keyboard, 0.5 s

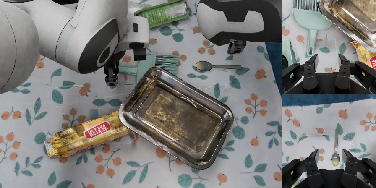R 228 760 481, 9 100 0, 4 0 -100, 50. L -71 786 403, -1 100 -1, 5 -1 -100, 43. Camera 872, 0 92 40, 100 0 0

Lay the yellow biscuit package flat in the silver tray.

R> d10 r5 w1 j1 L> a31 f14 s89 q15 z41
